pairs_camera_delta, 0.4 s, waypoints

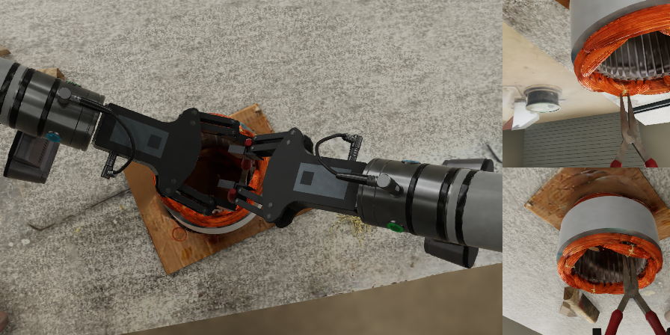R -12 3 567, -80 -13 58, -28 94 -18, 28. L -20 4 586, 91 33 26, 29 -94 18, 61. Camera 777, 0 -23 -97

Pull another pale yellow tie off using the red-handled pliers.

R: position x=+0 y=+0 z=+0 rotation rx=-0.4 ry=+0.1 rz=+0.0 grip=+5 | L: position x=+0 y=-1 z=+0 rotation rx=+0.0 ry=+0.0 rz=-0.2 grip=-7
